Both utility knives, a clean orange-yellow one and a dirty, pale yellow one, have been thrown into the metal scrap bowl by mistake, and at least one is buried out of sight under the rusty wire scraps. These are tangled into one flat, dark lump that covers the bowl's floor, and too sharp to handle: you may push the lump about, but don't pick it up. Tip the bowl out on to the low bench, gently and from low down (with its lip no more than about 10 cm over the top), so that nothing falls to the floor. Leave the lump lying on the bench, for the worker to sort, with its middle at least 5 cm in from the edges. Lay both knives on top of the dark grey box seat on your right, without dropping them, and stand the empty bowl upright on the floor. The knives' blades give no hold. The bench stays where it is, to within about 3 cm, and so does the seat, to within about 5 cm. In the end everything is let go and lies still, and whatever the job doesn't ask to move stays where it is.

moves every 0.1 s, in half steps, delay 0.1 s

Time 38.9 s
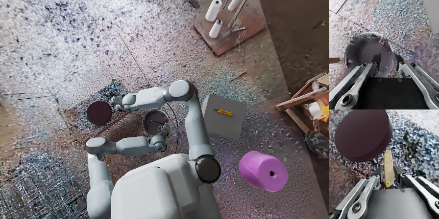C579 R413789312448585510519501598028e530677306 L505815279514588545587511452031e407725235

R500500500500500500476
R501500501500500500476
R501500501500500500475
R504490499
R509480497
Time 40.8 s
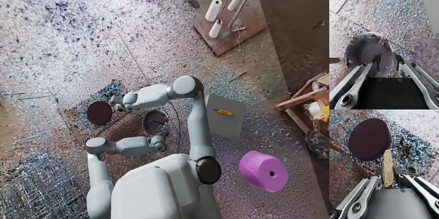C579 R417777310448585510519501598026e535666307 L505815279514588545587511452031e407725235

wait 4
R528498501500502500490
R558498500500506500490
R583498501500510500490
R592498492500510500490
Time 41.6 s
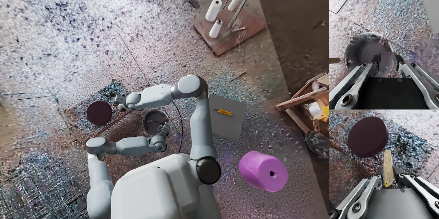C579 R424776311448585512522500597026e541665308 L505815279514588545587511452031e407725235

R609496490500510500490
R623496490499512499490e601474490
R632498491499514499490e609478482
R633498489500514500490
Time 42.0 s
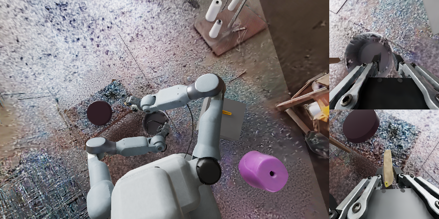C579 R446775311449585517531500595026e560661306 L505815279514588545587511452031e407725235

R635502485499516499490
R633504481497516500490
R631506478499516501490
R634510478499518499490
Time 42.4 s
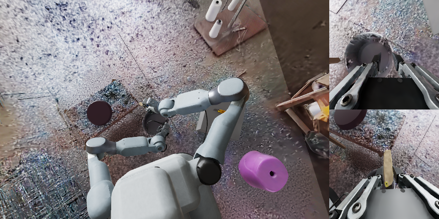C579 R473774310451584523542500591026e584659299 L505815279514588545587511452031e407725235

R631514472499520499490
R629514471499520501490e621520404
R631518466497520500490e622526384
R632518468497520500490
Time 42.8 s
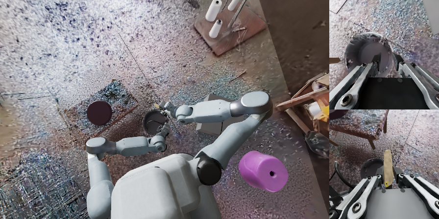C579 R499776307455584530553499584026e608662281 L505815279514588545587511452031e407725235

R628518466497520500490
R629518471497522500490
R628518472497522500490
R629516474499522501490
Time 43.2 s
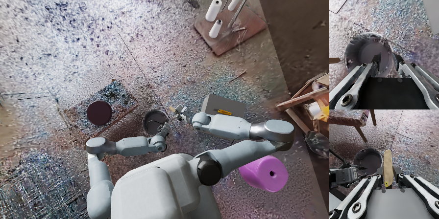C579 R526780301460585535564499577026e628668249 L505815279514588545587511452031e407725235

R628516475499522501490
R634518475497524500490e504482350
R639518478499524499490e493466377
R642518478499522499490
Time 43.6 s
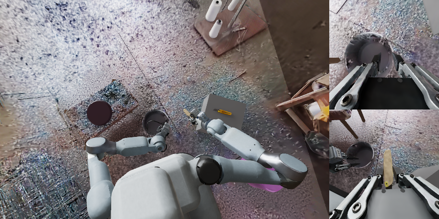C579 R550782296464584540575501566026e633670214 L505815279514588545587511452031e407725235

R639522478499522499490
R638524479500520497490
R628530478500516497490e479500429
R619536478497516497490e480512442
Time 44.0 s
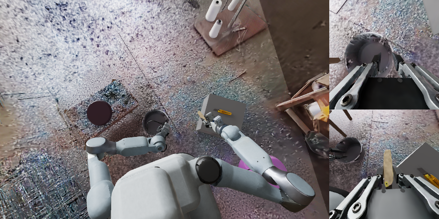C579 R576786292469584544583501556026e630665196 L505815279514588545587511452031e407725235

R598540484499514499490
R584542487500510500490
R563544487
R550542489
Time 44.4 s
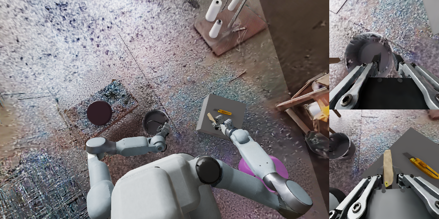C579 R593792290473584547587500550026e628667190 L505815279514588545587511452031e407725235

R527534491e500522500
R520528492e497520497
R511520495
R507512496
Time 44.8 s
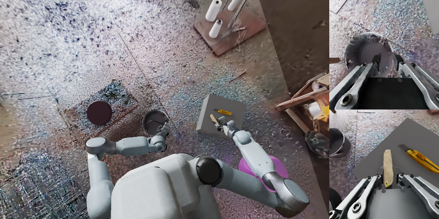C579 R598798289474584546587500549026e628671190 L505815279514588545587511452031e407725235

R500506497
R500504497
R501504499
R503504497
R503504497
R502502496
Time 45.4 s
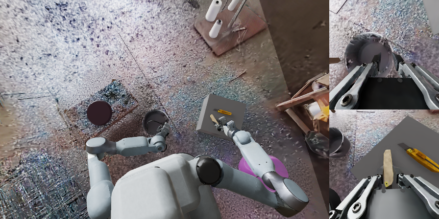C579 R599799289474585546587500549026e628671190 L505815279514588545587511452031e407725235

hold
R500500500500500500517
R500500500500500500517
R501500499500500500515
